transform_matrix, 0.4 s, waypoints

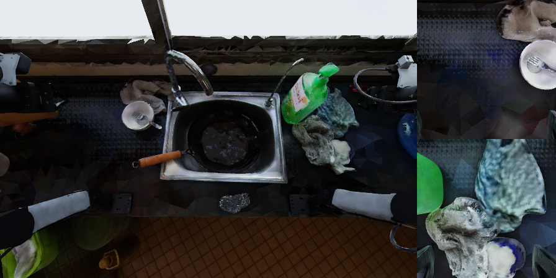R 302 -498 232, 38 3 -93, -2 -100 -4, 79. L 275 447 302, 46 1 -89, 2 -100 1, 98. Camera 30 1 725, 30 1 -95, 0 -100 -1
right matrix: 0.927 -0.021 0.375 0.302 -0.034 -0.999 0.028 -0.498 0.374 -0.039 -0.927 0.232; gripper: 0.079
left matrix: 0.887 0.022 0.461 0.275 0.022 -1.000 0.005 0.447 0.461 0.005 -0.887 0.302; gripper: 0.098

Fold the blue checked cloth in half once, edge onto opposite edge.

right matrix: 0.929 0.052 0.366 0.339 0.020 -0.996 0.091 -0.549 0.370 -0.077 -0.926 0.175; gripper: 0.067
